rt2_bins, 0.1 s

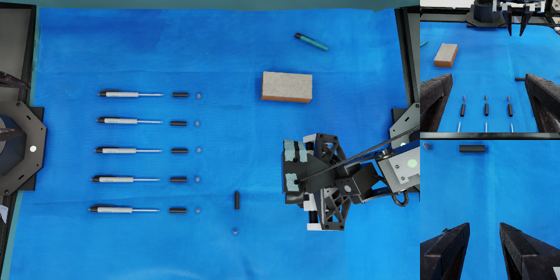R -94 -133 118, 0 42 -91, 100 -1 -1, 26. L -5 286 289, -2 -100 -6, -100 1 4, 63. Camera -167 20 769, 24 -1 -97, 0 -100 1

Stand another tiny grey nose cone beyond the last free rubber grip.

1 128 128 128 128 128 128 146 128 128 128 128 128 128 0
